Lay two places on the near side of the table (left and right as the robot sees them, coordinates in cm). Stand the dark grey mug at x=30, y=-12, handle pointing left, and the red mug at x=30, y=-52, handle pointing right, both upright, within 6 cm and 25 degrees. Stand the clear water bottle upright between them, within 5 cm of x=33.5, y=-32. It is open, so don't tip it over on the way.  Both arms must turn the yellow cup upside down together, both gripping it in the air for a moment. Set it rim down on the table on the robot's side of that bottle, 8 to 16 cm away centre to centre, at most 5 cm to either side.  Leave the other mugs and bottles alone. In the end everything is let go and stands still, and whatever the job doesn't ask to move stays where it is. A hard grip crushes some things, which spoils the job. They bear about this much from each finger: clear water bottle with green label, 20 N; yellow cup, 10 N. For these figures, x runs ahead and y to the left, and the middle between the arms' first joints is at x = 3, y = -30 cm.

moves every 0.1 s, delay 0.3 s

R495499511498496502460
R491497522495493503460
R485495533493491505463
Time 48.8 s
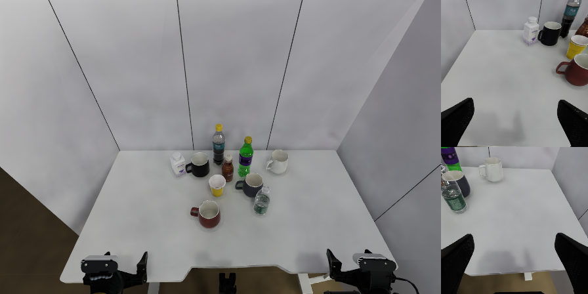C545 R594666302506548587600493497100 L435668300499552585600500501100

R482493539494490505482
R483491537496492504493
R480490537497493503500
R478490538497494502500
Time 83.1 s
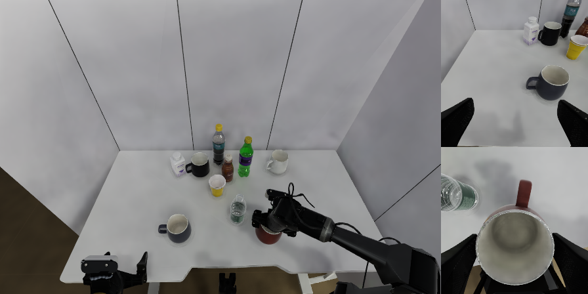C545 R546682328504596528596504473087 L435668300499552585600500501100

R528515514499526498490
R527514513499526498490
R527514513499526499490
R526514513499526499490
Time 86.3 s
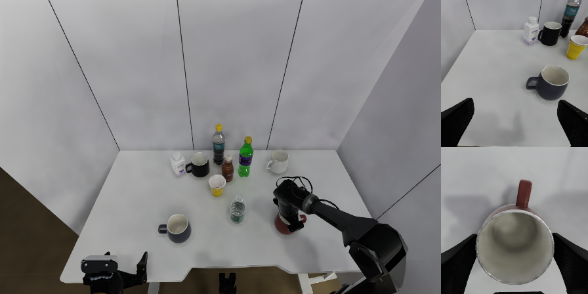C545 R568698342528596509529500404087 L435668300499552585600500501100

R500501499499500500514
R496487498503499503512 L503500512496502498490
R492474497507497506500 L507501523492503496490
R489464497510496508500 L512500534490504494494
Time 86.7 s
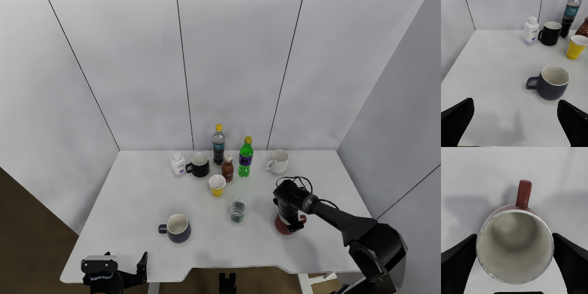C545 R568698342528596509529500404093 L435668300499552585600500501100

R488462496511495509500 L515497540490503493500
R488468495509495508500 L515495537492502494500
R492478495506496506500 L517496537493501495500
R494486496503496505500 L520497538493500496500
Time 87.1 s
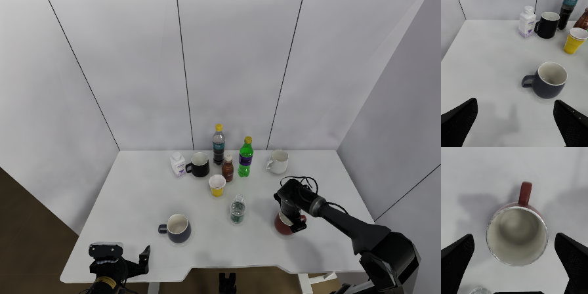C545 R566691342522596517531510405099 L437670307505561579600496497091

R497490496501496504500 L523498539492500497500
R500490494501495503500 L525498539493498497500
R502490493502494503500 L525499539494497498500
R505490492502493502500 L528500539494497498500
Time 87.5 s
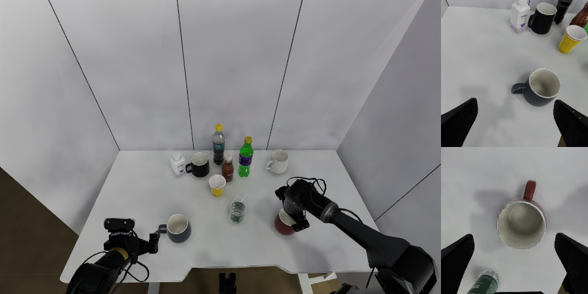C545 R565684342517595525534519408099 L443671318510570571599490496091

R504495493500495502500 L519498527497498499500
R504496493500495501500 L521499526497497499500
R505496492500495501500 L525501528497497500500
R506495491500494502500 L530501534496496499500
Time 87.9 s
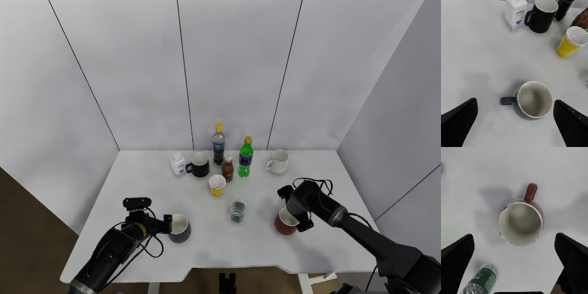C545 R566680341513595529539522410099 L450672330509576564599489500091

R504497493500495502500 L521501524498497500500
R504497493500495501500 L522501524498497500500
R504497493500495501500 L526502526498496500500
R506496492500494501500 L531504531497495501500
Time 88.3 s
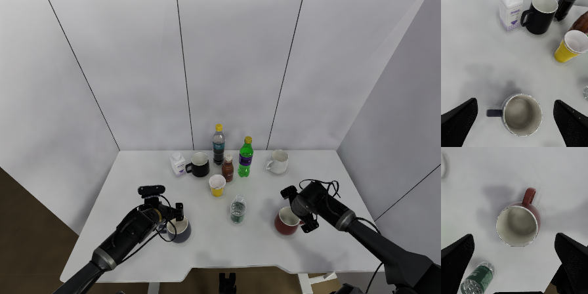C545 R569678339512594531543523413099 L457673339506580560599489504091

R506497492500494501500 L532506531497494502500
R505497492500494501500 L531507531497494502500
R504498492500495501500 L530507530498493502500
R503498493499496501500 L531508529498493503500
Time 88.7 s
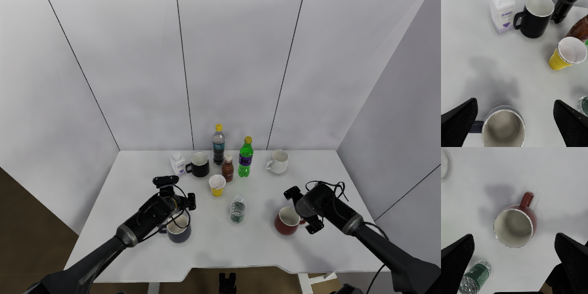C545 R571677338511594533547524415099 L466675348504582557599490508091

R502499494499496501500 L531509528498493503500
R502500494499496501500 L531509527499493503500
R501500494499497501500 L531509526500493503500
R500501494 L532510525500494503500
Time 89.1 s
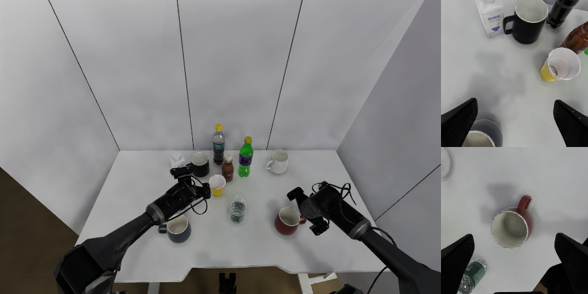C545 R573675337509593535551525418099 L478678360498584555598493516091

R500501495 L530510523500494503500
R499501496499498501500 L521507516500495503500
R499501496 L518506511501496503500
R499502496 L516505508501497503500
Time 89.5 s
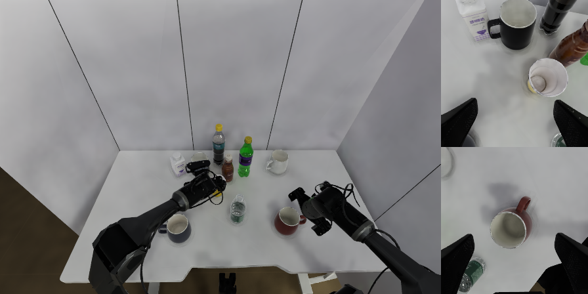C545 R574675336509593535553525419099 L488682368493584554598495521091

R499502496 L516504507501497503500
R498502496 L514504506501497503500
R498502496 L511503504501498502500
R498501497 L509502503
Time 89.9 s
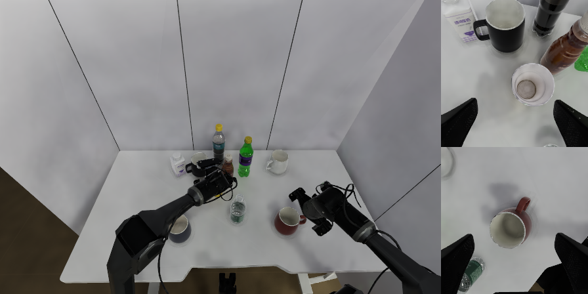C545 R574675336509593535554525420099 L494685372490583554597496524091

R499501498 L507501503501498502500
L507501503501498502500
L507501503501498502500
L507501503
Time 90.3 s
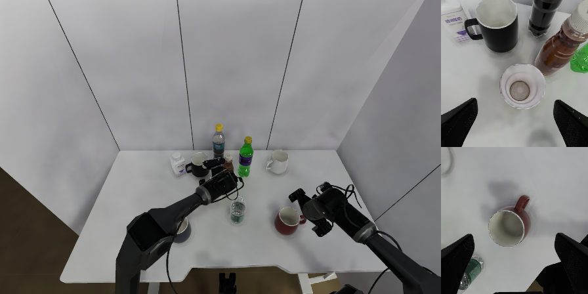C545 R574675335508593535554525420099 L498687374488583554597498525091

L504500501
hold
hold
hold
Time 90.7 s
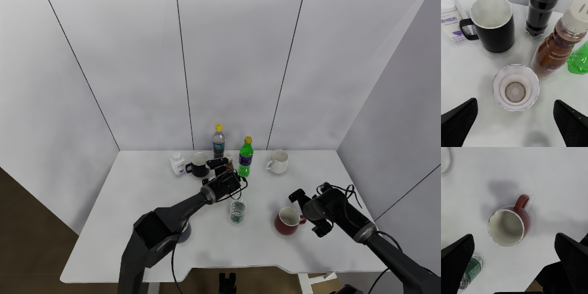C545 R574675335508594534554525420099 L501688375487583555597498526091

hold
hold
hold
hold
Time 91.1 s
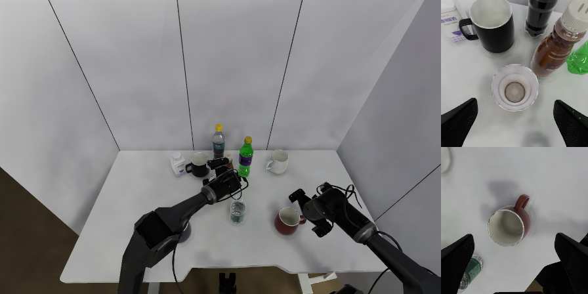C545 R574675335508594534554525420099 L501687375486583555596499526091

hold
hold
L498511507
L496521513
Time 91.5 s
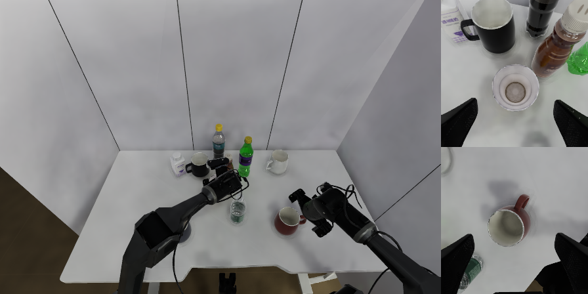C545 R574675335508594534554525420099 L501687375485582555596499527091

L494527518500500500495
L493529520500500500495
L494525518500500500495
L495521515500500500495
L497515511500500499495
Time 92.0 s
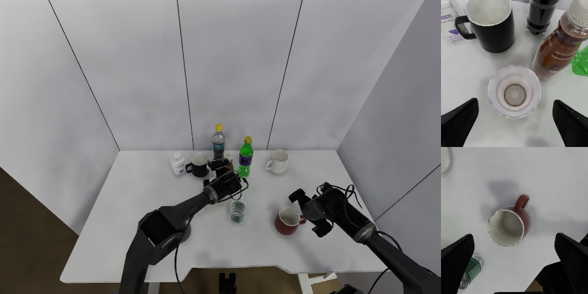C545 R574675335508594534554525420099 L500693378485582555596500527088

L498510509501500499495
L498505507501500499495
L498503505
L498502504501500498495
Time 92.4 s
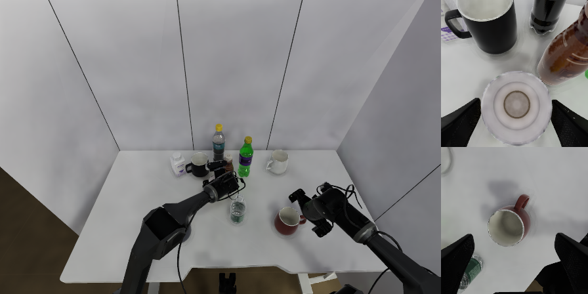C545 R574675335508594534554525420099 L499699382483583554596501528081

L498502504501500498495
L498502504500500499495
L497502503500501499495
L498502502500501500495
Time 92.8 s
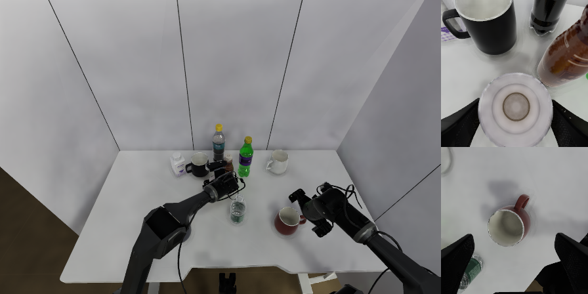C545 R574675335508594534554525420099 L499700383484582554596501528075

hold
hold
hold
L499496499499500500509
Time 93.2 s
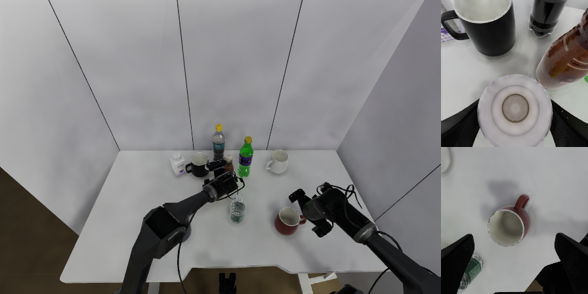C545 R574675335508594534554525420099 L499700384485582555596499528071

L499491499
L499479499
L499466499
L499469499
L499477499
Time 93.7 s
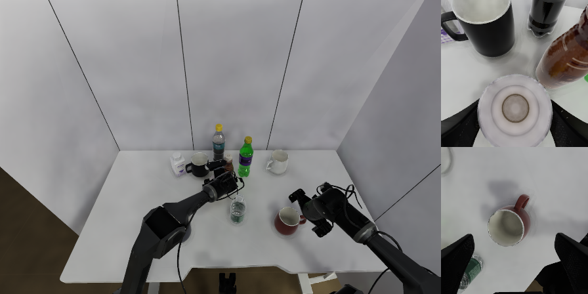C545 R574675335508594534554525420099 L499699384485582555596500526071

L499487498
L500492498
L500492498
L500492499
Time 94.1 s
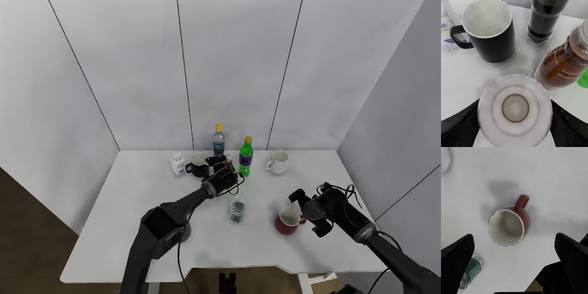C545 R574675335508594534554525420099 L498693384485582555596500527071

L501493499
L501494499
L501497499
hold
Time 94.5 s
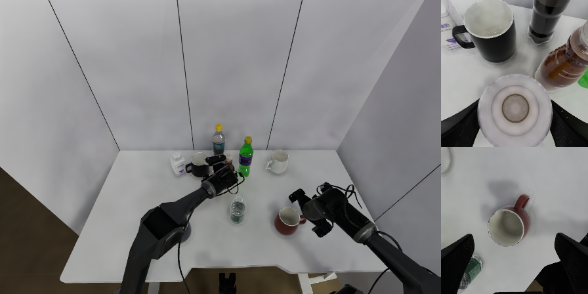C545 R574675335508594534554525420099 L498692384484582554596500528071

hold
hold
L503497497498499496500
L505495495495497491500
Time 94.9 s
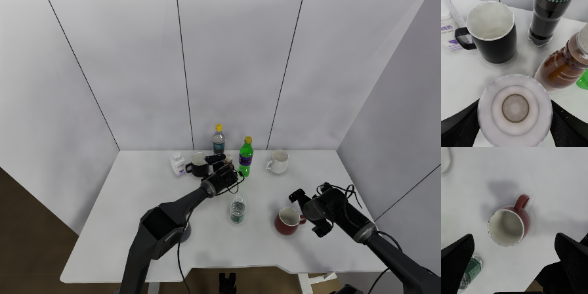C545 R574675335508594534554525420099 L498691384484582555596500528071

L508491493492495486500
L508489492490493483500
L508489492489492481500
L508489491488492480500
L509489491488492480500
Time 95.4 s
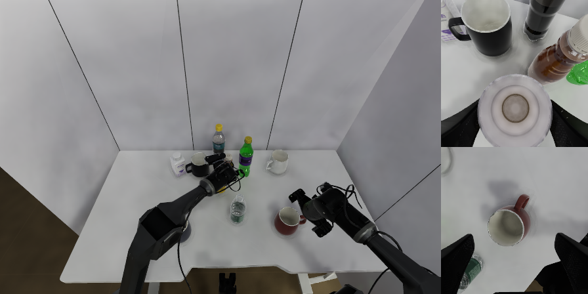C545 R574675335508594534554525420099 L501689382492586550595491531071

L510488491488492480500
L510488492488492480500
L511488492488492479500
L512488492488492479500
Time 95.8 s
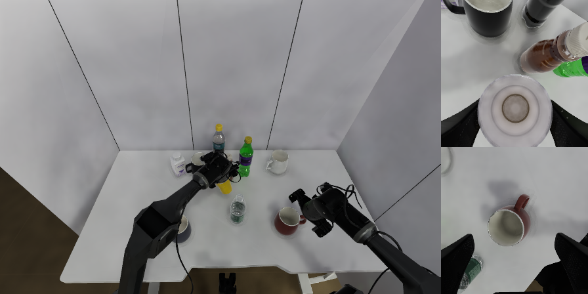C545 R574675335508594534554525420099 L505684378510592537586474543071

L512487492488492479500
L512487493488492479500
L513486494487491479500
R497495504502497503471 L513486494487491478500
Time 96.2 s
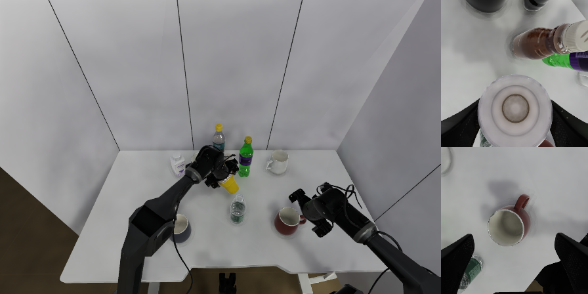C545 R574675335508594534554525420099 L509681376526592528577463552071

R494490508505494506471 L513486494487491478500
R490483513508489510484 L513486495487491479500
R485477519511486513500 L514487496487491479500
R482472522514484514500 L514488497487491479500
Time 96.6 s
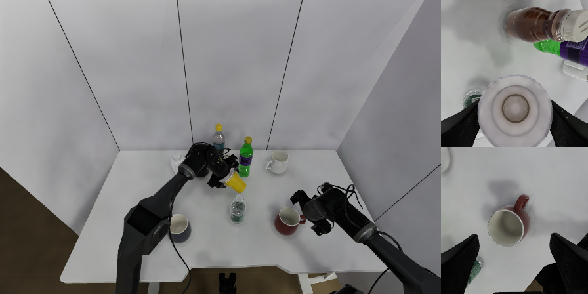C545 R574675335506594534554525420080 L513676373545587519562454563071

R481469524516484514500 L514488497487491479500
R481467524517484514500 L514487498486491479500
R481467524517484514500 L513487499486490479500
R480466524518484514500 L513486500486490479500
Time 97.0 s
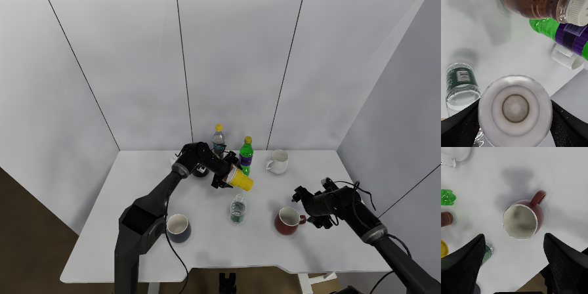C545 R570669339487590542561541432071 L519670370564576511544451575071

R480465523518485514500 L513486500486490479500
R481465523519485514500 L513486500485491479500
R482466523519486514500 L512485500485491479500
R482468524519486514500 L512485501485492479500
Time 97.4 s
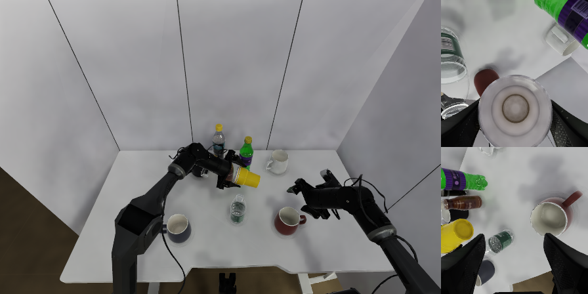C545 R565663344468581549563557447071 L523666369578563507529454584071

R482470525519487513500 L512485502486491480500
R488479519514492509500 L507491503490493486500
R490482518512493508500 L505492504491493488500
R491484518511494508500 L505493503491494488500
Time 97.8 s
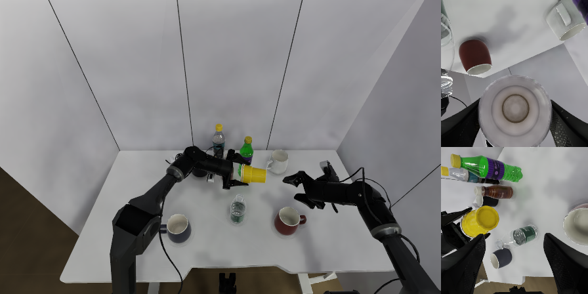C545 R558653350444563555558576471071 L529659367591542505511465593071

R490486518511493508500 L505493503491494488500
R492489513508495506500 L503496503493495492500
R490488514510493508500 L505494502491495489500
R487485517512491510500 L508490501488494486500
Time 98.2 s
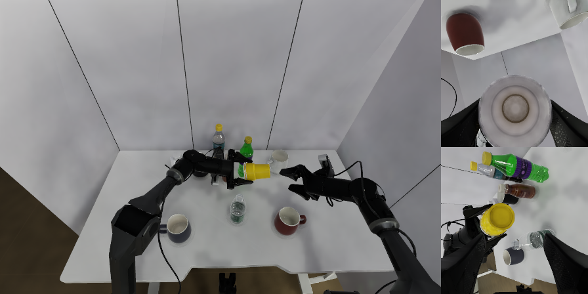C545 R555649354436552557553583483071 L531656367595531506503471596071

R490489514510493508500 L507493501490495488500
R494494508505496505500 L505497501494496493500
R497498504502498502500 L502501501497498498500
R498500503 L500503502
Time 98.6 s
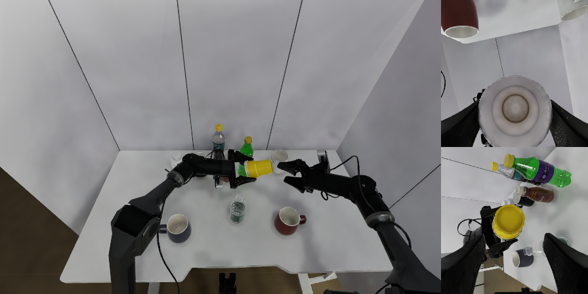C545 R552644359427537557545589499071 L533653367598518509494482598071

R499501503 L500504502
R499500503 L500504501
R499500502 L500504501
L500503501
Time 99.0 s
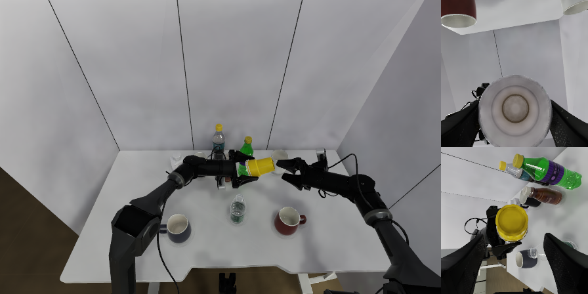C545 R551644359426536556544590501071 L533652367598516510493483598071

hold
hold
hold
R492501508500500500495
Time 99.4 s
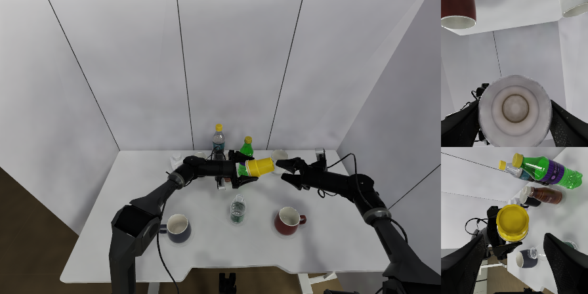C545 R551644360425536556543590500071 L533653368598516510492483598071

R485504515500500500495
R486504515501501500495
R488504516501502500495
R489503514501502500495
R489503513501502500495
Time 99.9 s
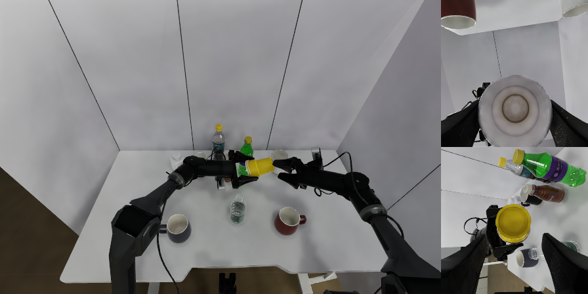C545 R548645361424536554543590500066 L533653368598516510492484598071

R491502510501502500495
R493501509502502500495
R494501509
R494501509
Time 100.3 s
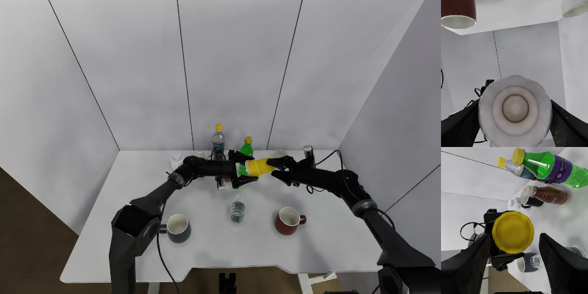C545 R544647365424536554542591500059 L533653368598516510492484598071

R495501508
R495500507
R496500506
R497500505
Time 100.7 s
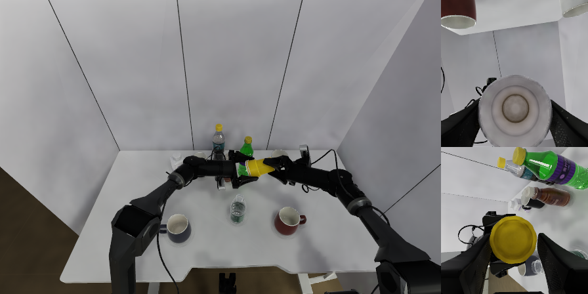C545 R541649367424535555542591500055 L533653368598516510492484598071

R498499504
R500499503501501499495
R500498503501501499495
R501498503501501499495
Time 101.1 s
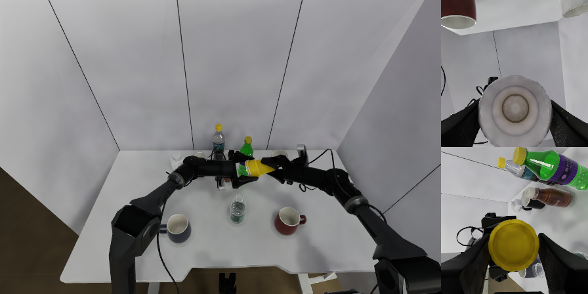C545 R540649368424535555542591500055 L533653368598516510492484598071

R500499502501501499495
R500499502501501499495
hold
hold
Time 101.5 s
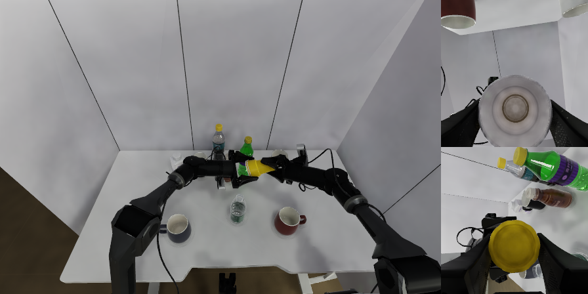C545 R540649369424535555542591500049 L533653368598516511492484598071

hold
hold
hold
hold
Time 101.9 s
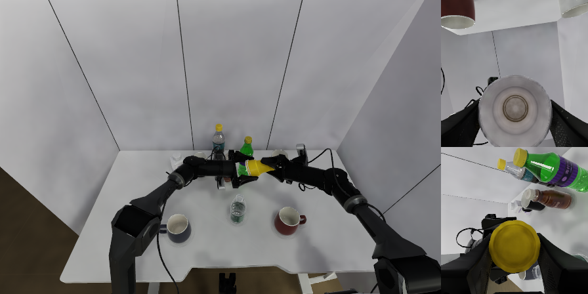C545 R540649369425535556543590500048 L533653368598516511491484598071

hold
L500500499500500500529
L500500499500500500529
L485498498500500500517
R500501498 L470496497
R500501498 L473495498
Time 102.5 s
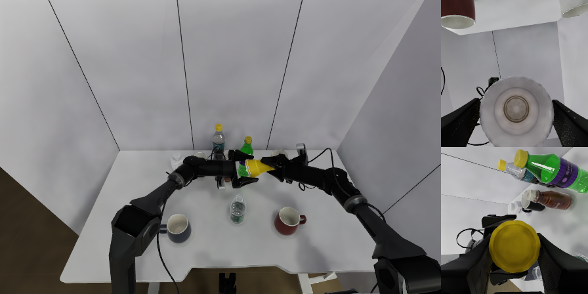C545 R540648369425535556543590501048 L533653368598516511492484598090

L466493500503499501500
L462494499504499502500
L456494496504500503500
R499504491499498495500 L455497493510500507500
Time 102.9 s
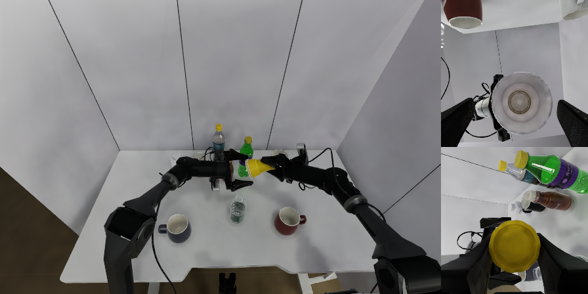C545 R540648369425535557543590501048 L526652366598516510492486599099

R498506483500497490500 L457500489516500512500
R496508472500495485500 L464503487519501515500
R495509465501494481500 L471504486520501516500
R495512461500493478500 L476505488519501516500
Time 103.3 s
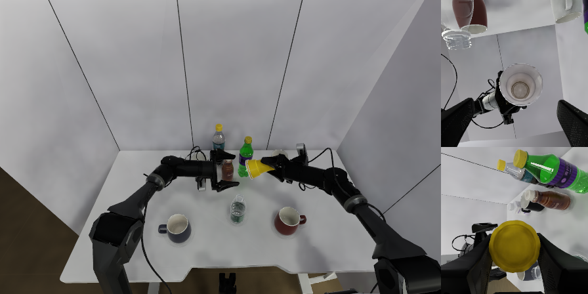C545 R540650368426538555547588501048 L513650363597521511494478597099

R497514460501494477500 L478505490518501515500
R498516460501494477500 L480505494516500514500
R498517460501493477500 L480505497516499513500
R495520464502493477500 L481505499515498511500
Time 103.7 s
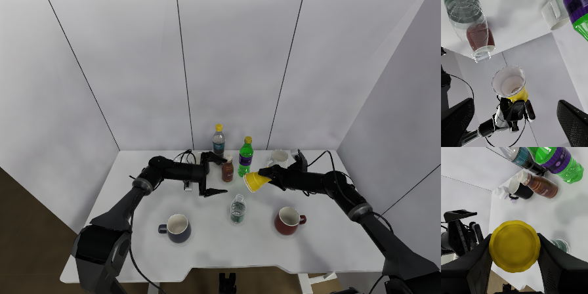C545 R538652357430551550563577508048 L507651357594533511502461592099

R493523465502492477500 L482504500514498510500
R488528469502492478500 L484504502512498509500
R485530473503492478500 L485503502511498509500
R490522482503495485500 L489502504509497506500
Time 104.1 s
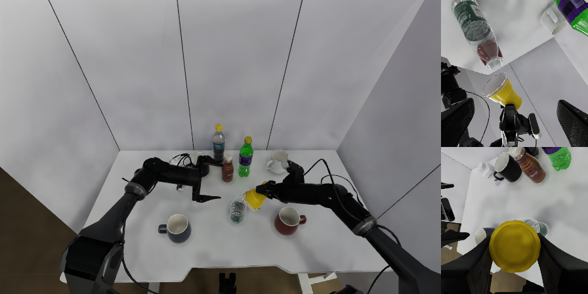C545 R535657343442568545581556519047 L502652352589544514512448585099

R489524486503496486500 L490501505508497505500
R485530486504495484500 L490501505508497505500
R485527488503496486500 L491501506507498504500
R485529488504496486500 L491501506506498504500
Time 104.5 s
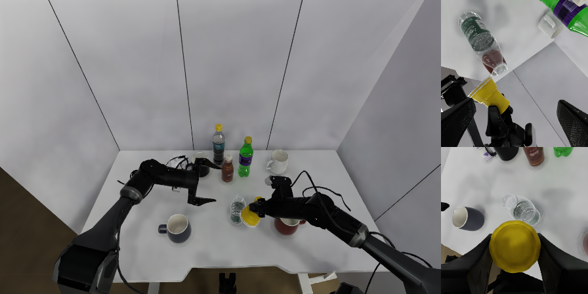C545 R531663335452576544587539528047 L499653351586548516516443581099

R484531487505495486500 L492501506506497504500
R485531487505496486500 L492501505505497503500
R486535488506496487500 L492500506505497503500
R487538488506497488500 L493500507505497502500
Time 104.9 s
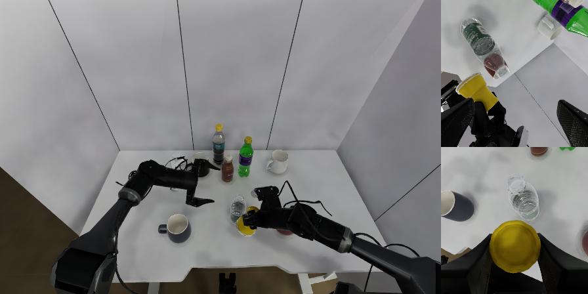C545 R525673329462581545590522537047 L498653350584551518519440578099

R488539488506497488500 L493500507505497502500
R490529492504498492500 L494500507504497502500
R493525496503499495500 L494500507504497502500
R496524498502499498500 L494500507504497502500
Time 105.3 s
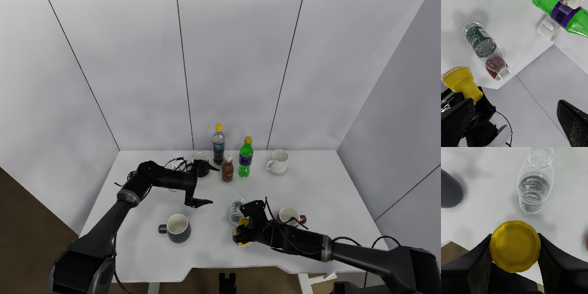C545 R521682325471583548590508542047 L497653349584552519520439577099

R498524499 L495499508503497501500
R499522499 L496499507503498501500
R499518499501500499500 L497500504
R499515499 L498500502
